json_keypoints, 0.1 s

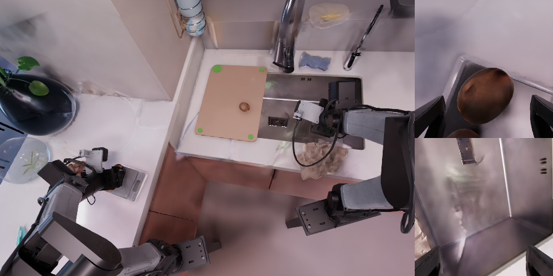R 293 -343 355, 48 -14 -87, 68 -56 47, 66. L 311 389 414, 52 -11 -85, -21 -98 0, 68. Camera 3 -1 1080, 43 6 -90, -25 -95 -19
{"right": {"points": [235.6, -325.5, 459.2, 263.4, -318.7, 334.9, 322.1, -367.2, 375.3]}, "left": {"points": [248.9, 402.7, 515.9, 301.5, 346.3, 413.9, 320.3, 432.4, 414.1]}}

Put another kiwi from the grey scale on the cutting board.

{"right": {"points": [235.5, -325.7, 459.2, 263.5, -318.7, 335.0, 321.9, -367.0, 375.1]}, "left": {"points": [257.6, 403.5, 502.5, 310.5, 348.3, 400.1, 328.7, 434.8, 401.0]}}
